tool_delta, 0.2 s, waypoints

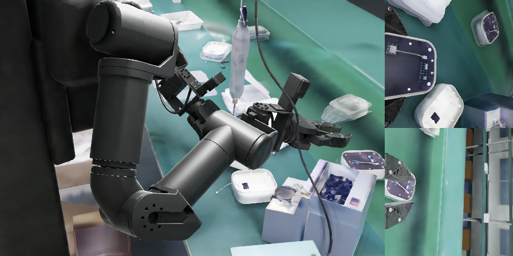R 353 599 961, 88 30 36, 38 0 -92, 34. L 119 717 1071, 67 62 -40, -51 -1 -86, 90. Camera 754, 0 51 86, 100 0 0

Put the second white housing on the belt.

R500500500500500500499 L538494470501501500487
